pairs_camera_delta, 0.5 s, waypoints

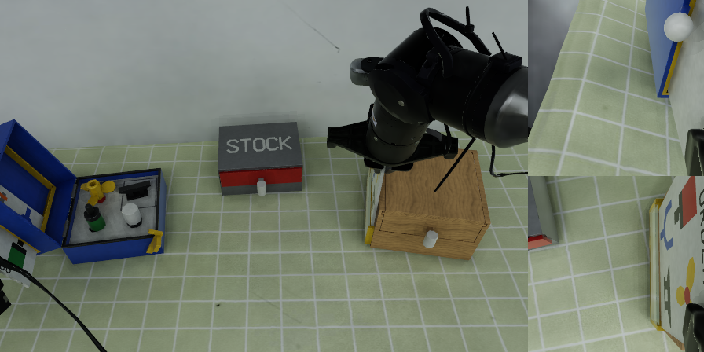R 156 -17 581, 12 32 94, 98 11 -17, 4. L -342 135 552, 8 -30 95, 93 -32 -18, 0. Camera 581, -4 -67 -74

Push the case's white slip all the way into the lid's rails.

R: position x=+1 y=+3 z=+7 rotation rx=+0.6 ry=+0.0 rz=-0.7 grip=-4 | L: position x=+4 y=+2 z=+1 rotation rx=+0.0 ry=+0.5 rz=+0.0
